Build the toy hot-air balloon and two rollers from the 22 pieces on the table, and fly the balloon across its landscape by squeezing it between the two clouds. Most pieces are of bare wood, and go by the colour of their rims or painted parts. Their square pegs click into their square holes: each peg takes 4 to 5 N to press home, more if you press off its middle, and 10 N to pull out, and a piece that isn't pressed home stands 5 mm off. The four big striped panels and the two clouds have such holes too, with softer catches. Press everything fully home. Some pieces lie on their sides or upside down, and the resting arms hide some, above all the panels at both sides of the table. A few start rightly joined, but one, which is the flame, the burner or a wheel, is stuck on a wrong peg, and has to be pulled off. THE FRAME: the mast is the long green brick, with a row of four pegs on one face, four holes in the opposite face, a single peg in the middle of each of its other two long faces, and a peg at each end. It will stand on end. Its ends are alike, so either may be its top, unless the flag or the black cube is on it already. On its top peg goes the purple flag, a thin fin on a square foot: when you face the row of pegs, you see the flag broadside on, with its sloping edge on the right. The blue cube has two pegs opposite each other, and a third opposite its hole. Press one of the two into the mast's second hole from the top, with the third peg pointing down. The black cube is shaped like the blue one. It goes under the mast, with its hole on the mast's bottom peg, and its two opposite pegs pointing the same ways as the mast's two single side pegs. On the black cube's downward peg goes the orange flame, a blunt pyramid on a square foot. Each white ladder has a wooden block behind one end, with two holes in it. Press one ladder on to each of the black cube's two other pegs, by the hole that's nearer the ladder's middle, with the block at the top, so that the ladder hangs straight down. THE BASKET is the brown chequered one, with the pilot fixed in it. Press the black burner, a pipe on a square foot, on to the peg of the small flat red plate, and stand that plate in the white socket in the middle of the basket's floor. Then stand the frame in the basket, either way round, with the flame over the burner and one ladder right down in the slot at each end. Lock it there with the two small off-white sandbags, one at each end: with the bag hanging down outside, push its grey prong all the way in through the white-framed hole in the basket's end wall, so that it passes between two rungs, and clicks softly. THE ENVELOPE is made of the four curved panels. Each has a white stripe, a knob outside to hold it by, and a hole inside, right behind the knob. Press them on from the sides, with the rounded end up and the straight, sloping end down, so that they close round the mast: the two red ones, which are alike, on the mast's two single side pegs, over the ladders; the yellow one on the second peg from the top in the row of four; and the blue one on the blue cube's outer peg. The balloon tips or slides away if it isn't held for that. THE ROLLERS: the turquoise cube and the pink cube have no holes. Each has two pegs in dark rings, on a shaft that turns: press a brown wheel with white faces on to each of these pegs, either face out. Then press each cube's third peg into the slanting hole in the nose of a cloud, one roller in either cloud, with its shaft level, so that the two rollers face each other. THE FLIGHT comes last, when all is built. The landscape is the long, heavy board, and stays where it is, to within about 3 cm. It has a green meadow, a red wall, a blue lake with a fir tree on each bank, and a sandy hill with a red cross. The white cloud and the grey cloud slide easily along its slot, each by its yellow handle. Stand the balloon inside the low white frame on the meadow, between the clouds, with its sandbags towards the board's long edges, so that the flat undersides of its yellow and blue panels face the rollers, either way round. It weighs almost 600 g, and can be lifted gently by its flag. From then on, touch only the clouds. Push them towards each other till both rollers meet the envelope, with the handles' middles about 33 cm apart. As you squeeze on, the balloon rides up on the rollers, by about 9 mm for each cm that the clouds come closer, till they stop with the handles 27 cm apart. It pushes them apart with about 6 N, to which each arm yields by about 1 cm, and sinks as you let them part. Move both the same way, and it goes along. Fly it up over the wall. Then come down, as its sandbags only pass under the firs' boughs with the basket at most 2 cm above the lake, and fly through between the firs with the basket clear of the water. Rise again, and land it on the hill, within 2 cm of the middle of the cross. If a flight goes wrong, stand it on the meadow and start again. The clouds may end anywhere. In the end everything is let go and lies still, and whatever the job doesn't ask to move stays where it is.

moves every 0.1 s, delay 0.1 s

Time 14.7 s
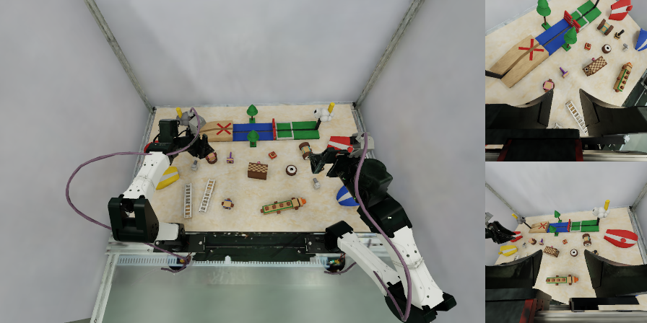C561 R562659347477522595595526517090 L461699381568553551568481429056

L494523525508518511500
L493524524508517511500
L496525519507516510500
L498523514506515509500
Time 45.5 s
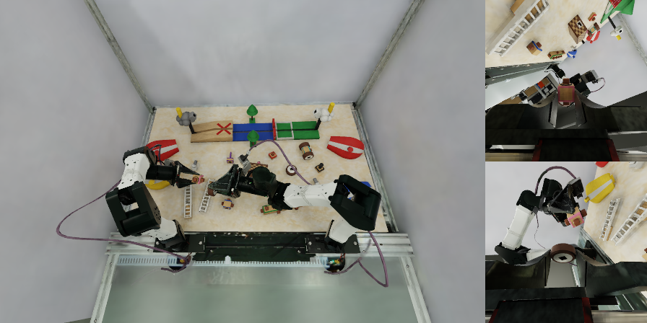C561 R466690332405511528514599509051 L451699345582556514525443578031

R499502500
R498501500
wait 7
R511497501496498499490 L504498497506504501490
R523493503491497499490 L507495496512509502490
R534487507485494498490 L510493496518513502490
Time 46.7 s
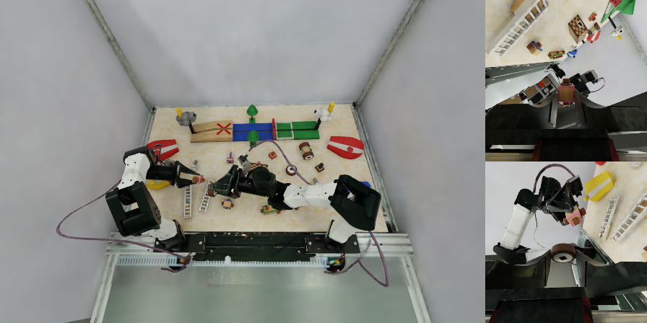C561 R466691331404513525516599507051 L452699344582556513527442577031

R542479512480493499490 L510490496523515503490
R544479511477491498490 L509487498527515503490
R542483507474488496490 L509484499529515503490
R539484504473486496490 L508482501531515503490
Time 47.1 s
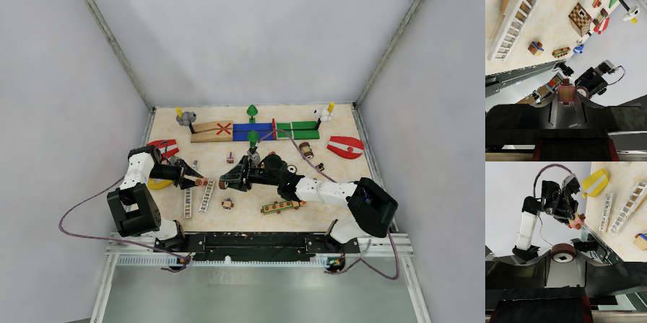C561 R479686337403518518517598491051 L456699341582556509539433563031

R538479503472486497490 L508481503531515502490
R539476502473485498490 L508480504531515502490
R540476501472485498490 L509480504531515501490
R541476500472485498490 L510480504532516501490
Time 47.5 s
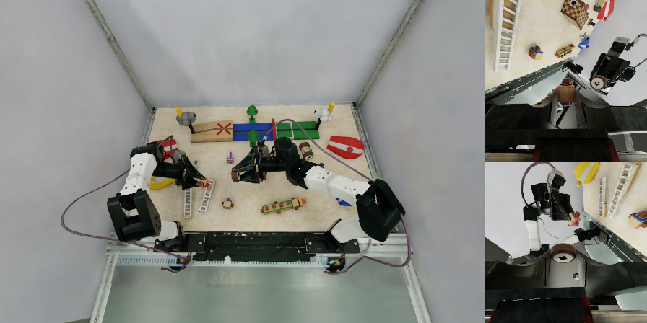C561 R490681342403523504521593471051 L458697340582557508549423541031

R542477499472485497490 L510479504532516500490
R520487493474486497490 L510479504532516500490
R499498487477487497490 L510478505532515500490
R480510483482490497490 L510478504532516499490
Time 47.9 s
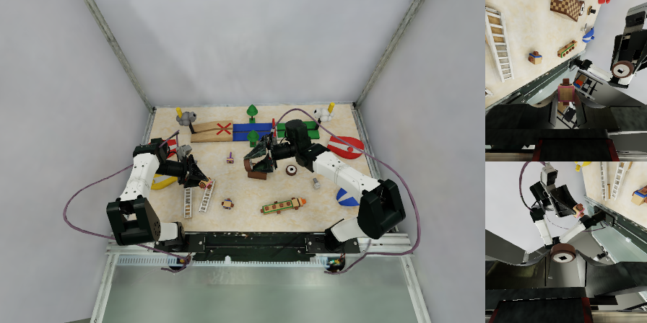C561 R497674345403523491525586456051 L461695338582557507555418516031

R471513482486493498490 L511477504532516499490
R480504489491497499490 L511477505532516499490
R490498498496500501490 L511478505532516499490
R498497504498502500490 L511477505532516499490
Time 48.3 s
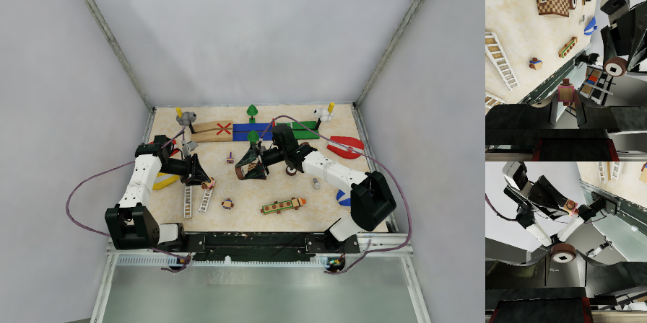C561 R490678338405524480531581450051 L464692337582556507557418490031

R500498505 L511478505532516499490
R500499505498502500490 L511478505532516499490
R501499506498503500490 L511478505533516500490
R501499506498503500490 L510478506533516500490
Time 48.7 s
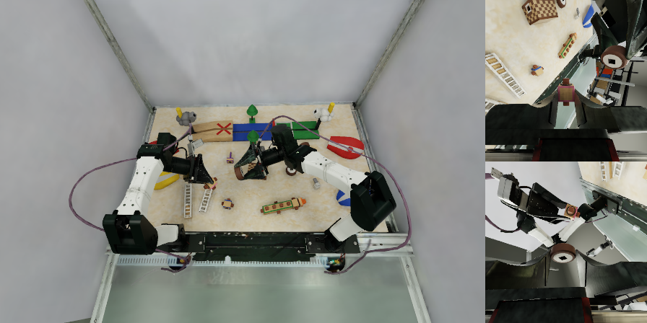C561 R490677338405523480530581450051 L467690335583555506553423464031

R501500505498502499490 L510478506533516500490
R501501505 L509479507533516501490
R501501504 L509480507533515501490
R501501505 L509480507533515501490
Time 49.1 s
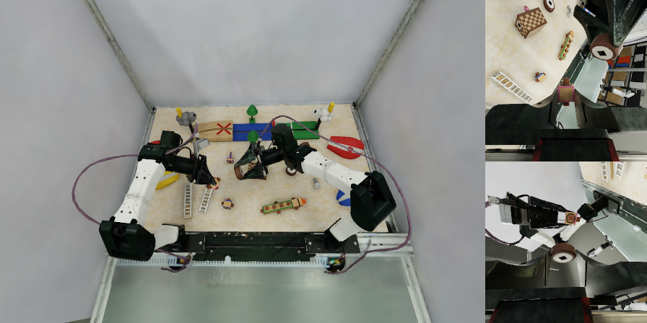C561 R490677339405523480530581450051 L471687334584554504545434441031

R501501505 L508480507533515501490
R501501505498502499490 L509479508533515501490
R501501505 L509479509533515501490
R501500504 L510479509533515501490
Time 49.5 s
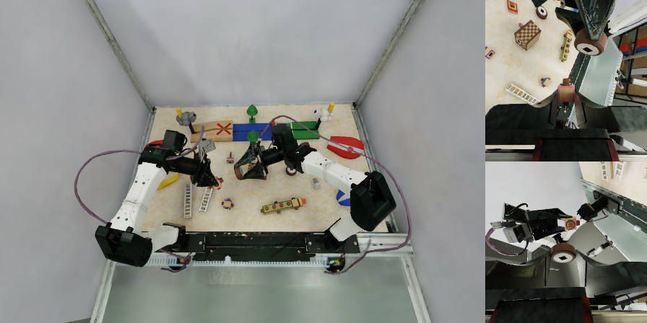C561 R490677339405523480530581450051 L474685332584554502535449422031

R501501504 L510479509534515501490
R501501504 L511479510534515501490
R501501505 L511479512534515500490
R501500505 L512480514528510499490
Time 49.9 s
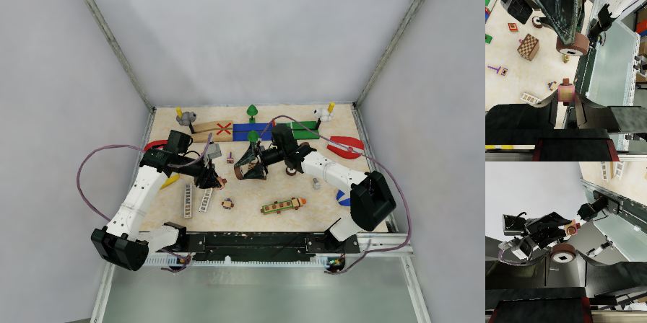C561 R490677339405523480530581450051 L477683331583555501522468408031

R501500505 L512480516522506498490
R501501505 L512481515517503498490
R501501505498502499490 L511480515514501497490
R501501505 L511480515513500497490
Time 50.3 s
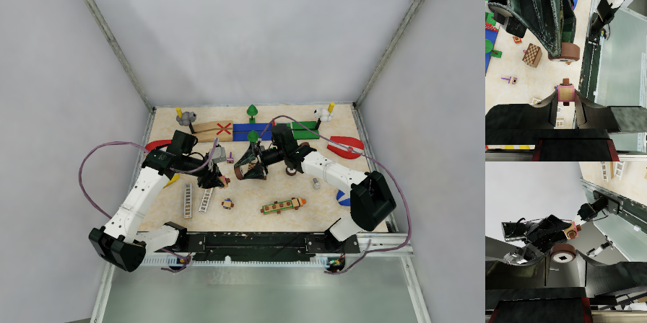C561 R490677339405523480530581450051 L480683332583556501516478404031

R501501505 L512480515511500497490
R501501505 L511480514510499497490
R501500504 L509481513509499497490
R501500503 L506483513508498497490
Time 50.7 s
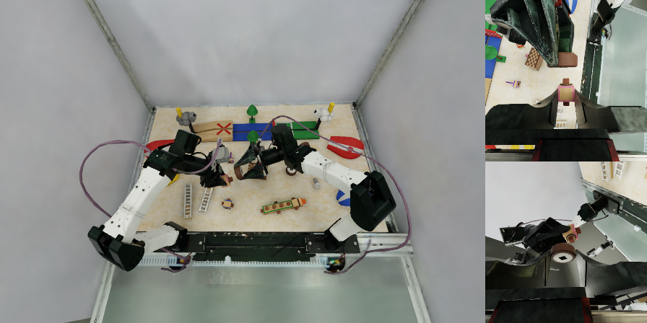C561 R489677339405523480530581449051 L482681332583556502515481403031

R501500503 L504484512507498496490
R501500503 L504484512507499496490
R501500503 L504484512508499496490
R501500503 L505484511508499496490
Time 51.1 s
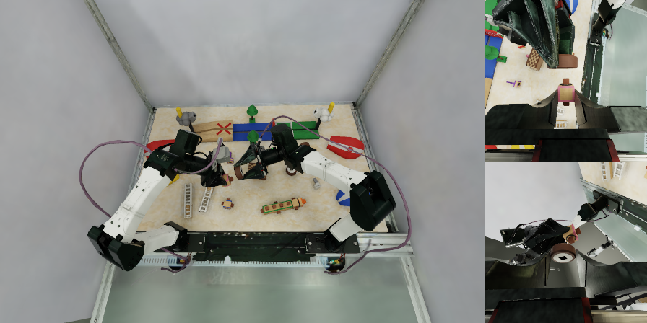C561 R490677339405523481530580448051 L482681333583556502516481403031

R501500503 L505484511508499496490
R501499502 L504484511507499496490
L503485511507499497490
L503485510507499497490
L504485510507500497490
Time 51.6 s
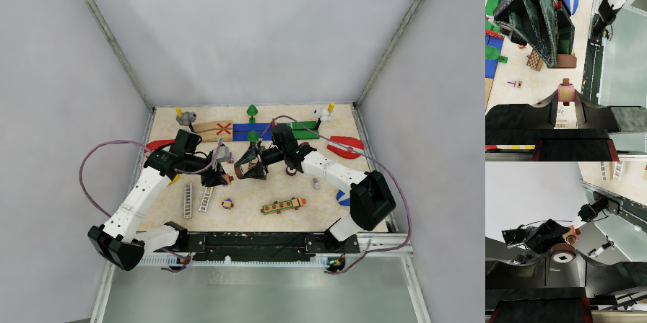C561 R490677340405523481530580448051 L482681333583556503516481403031

L504485510507499497490
L503485510507499497490
L503484510507499497490
L503484510507499496490
L503484510507499496490
L503484510507499496490
L504484509507500496490
L504484509507500496490
L504485508507500497490
L504487507506500497490
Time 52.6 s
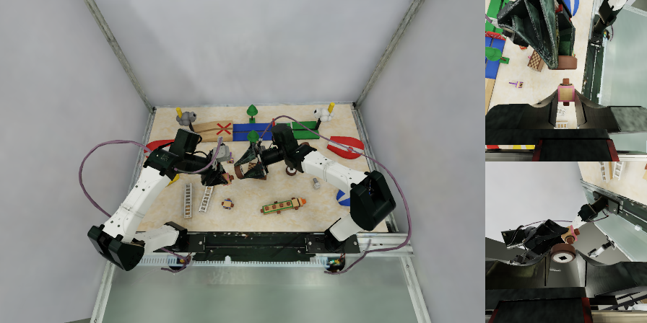C561 R490677339405523481530580448051 L482680334583556503516483403031

L503488507506500497490
L503488507505500497490
L503488507505500497490
L503488506505500497490
L503489506505500497490
L503489506505500497490
L503489506505500497490
L503489506505500497490
L503489506505500497490
L503489505505500498490
L502491504504500498490
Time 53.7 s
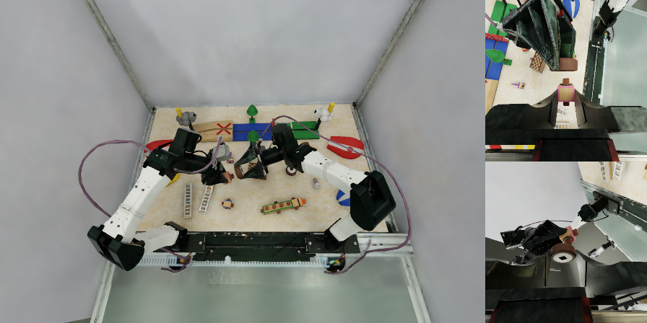C561 R490677339405523481530580448051 L483679335584554505515485402031

L501495502
L500498501
hold
hold
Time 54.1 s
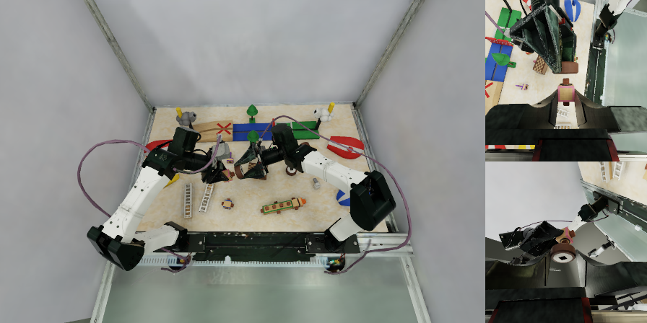C561 R490677340405523481530580448051 L483678336584553506515487402031

R499501499502500501490 L500500500
R498503499505500502490 L500500499
R497503499504500502490 L500501499
R497503499504500502490
R497505498
R497506497 L499501499
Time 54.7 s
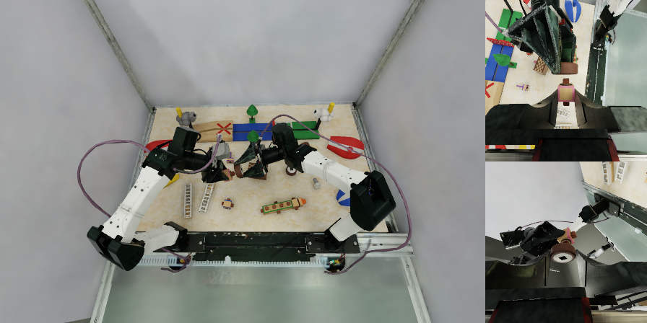C561 R489677340404523483528582450051 L483677336585553506516487402031

R497507497 L499501498
R498507496 L499502498
R498507496 L499502498
R498508495 L499502499
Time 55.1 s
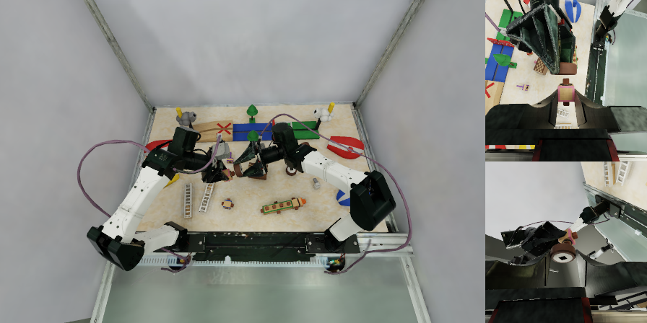C561 R489676341404522484527583451051 L483677336585553507516487402031

R498508495 L499502499
R498508495 L499503499
R498508495 L499503499
R498508495 L499503499
R499508496 L499502499
R500508497 L499503499
R501506499 L499503499
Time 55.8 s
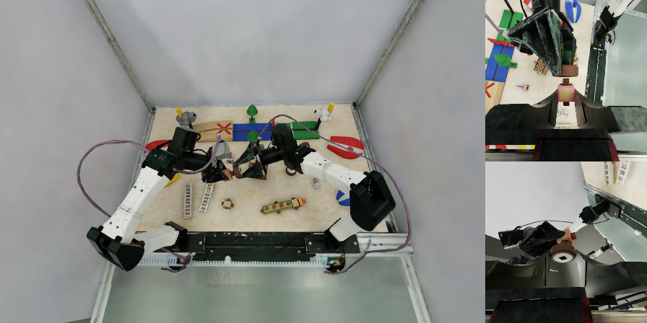C561 R488677340404522483528583451051 L483677336585553507516487402031

R500504500 L499503499
R500504500 L499503499
R500504500 L499503499
R500504500 L499503499
R500504500 L499503499
R500504500 L499503499
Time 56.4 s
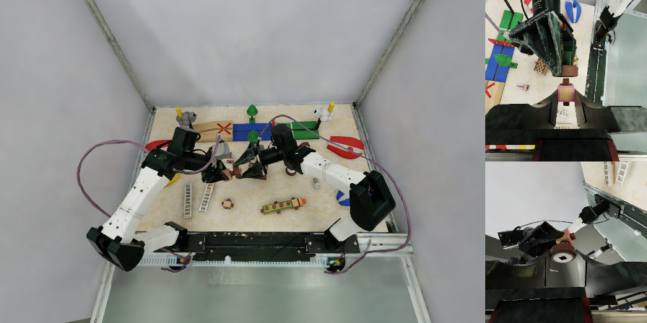C561 R488677340404522483528583451051 L483677336585553507516488402031

R500504500 L500503499
R500503500 L500502500
R500503500 L500502500
R500503500 L500502500
R500502500 L500502500
L500502500
L500502500
hold
R499501500 L500501500
R498502499 L500499500
R498502499
R498502499
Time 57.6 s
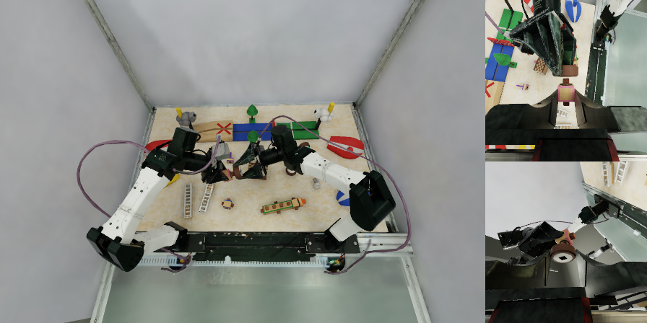C561 R488678339404522483528583451051 L483678336584553507516487402031

hold
hold
hold
hold
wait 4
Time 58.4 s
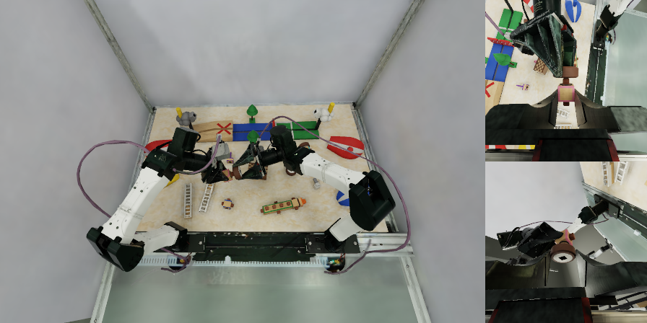C561 R488678339404522483528582451051 L483678336584553507516487402031

hold
hold
hold
hold
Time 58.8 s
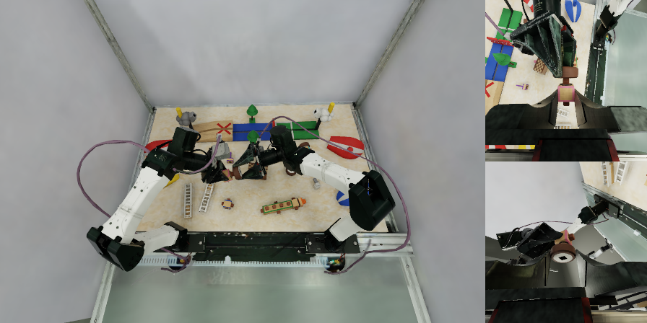C561 R488678339404522483528582451051 L483677336584553507516487402031

hold
hold
hold
R499499500
R499499500
R498500499
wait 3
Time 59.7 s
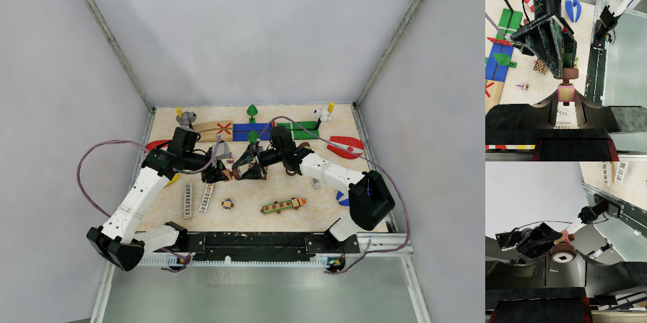C561 R488678339404522483528582451051 L483677336584553507516487402031

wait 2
R499500500
hold
R498500500
R498500500
R498500500
R498500500
hold
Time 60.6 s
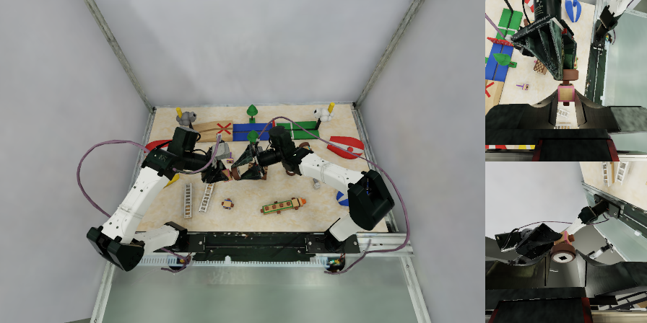C561 R487679339404522483528582451051 L483677336584553507516487402031

hold
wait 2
R498501500 L501500500
R496502499 L501499499
R493503499499500499490 L502498499500501499490
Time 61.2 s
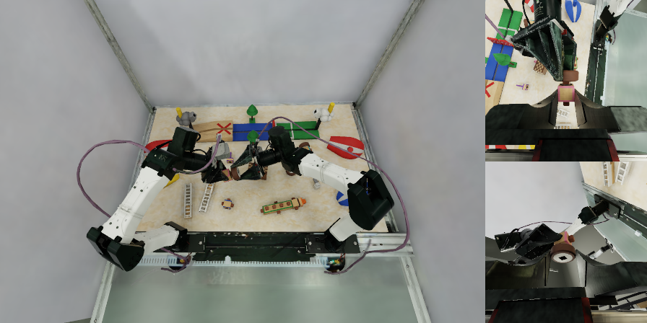C561 R486679339404522483528582451051 L483677336584553507516487402031

R492504499 L503497499500502498490
R491505498 L505494499501502497490
R490505498 L507492499502503495490
R490504498 L508490499503504494490
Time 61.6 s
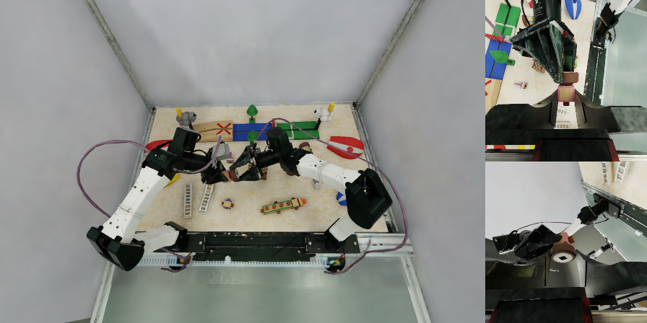C561 R485680338404523481529581450051 L483678335583555506517486402031

R490505498501500499490 L510488499503504494490
R492504499 L510488499503504494490
R492504499 L510488500503504493490
R495501500 L509489501503504494490
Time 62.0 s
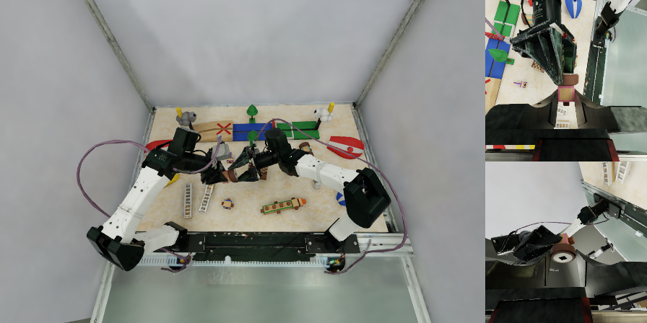C561 R484680338404522481529582450051 L482679335583556506517485403031

R498499501 L508490501503503494490
R500498503501501499490 L506491502503502495490
R501497503 L506492502503502495490
R503495504501501500490 L504494503503501496490
R505493505 L503495503503501497490
R505494505 L503495503503501497490
R504494504 L503495503503501497490
R504494503 L503495503503501497490
R504494503 L503495503503501497490
R504494503 L503495503503501497490
R504494503 L503495503502501497490
R504494503 L503496502502501497490
R503495502 L503496501502501498490
R503496501 L503497499
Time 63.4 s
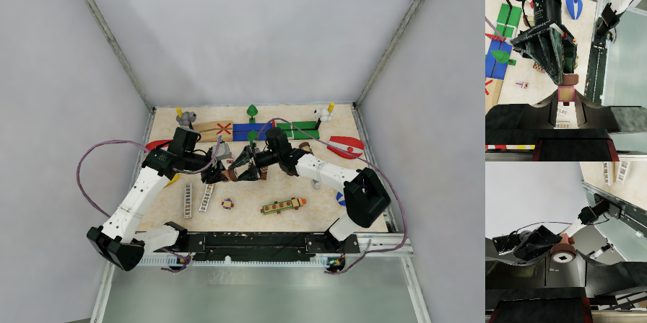C561 R485680339404522482529582450051 L483678336583555507517487402031

R502496500 L502498498
R502497499 L501498499
R502497499
R502497499 L501498499
